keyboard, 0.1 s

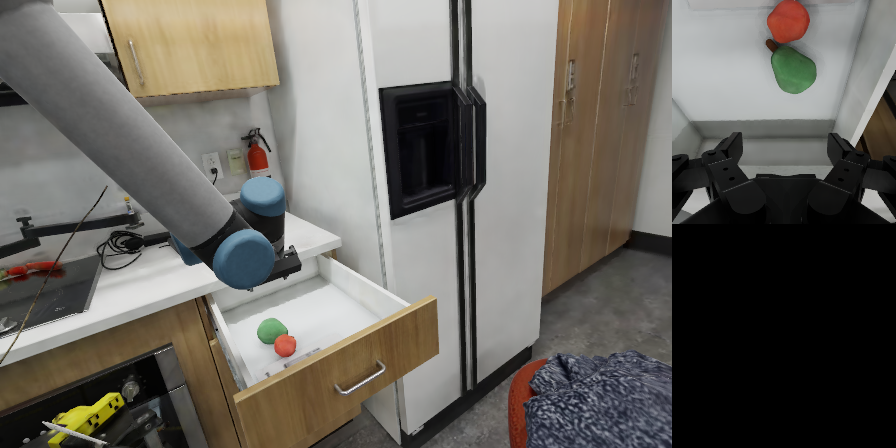R -211 353 698, -24 83 51, -89 2 -46, 76. Camera 378, -4 32 95, 99 13 0

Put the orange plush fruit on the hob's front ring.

> d5 f24 s8 i1 j1 x1
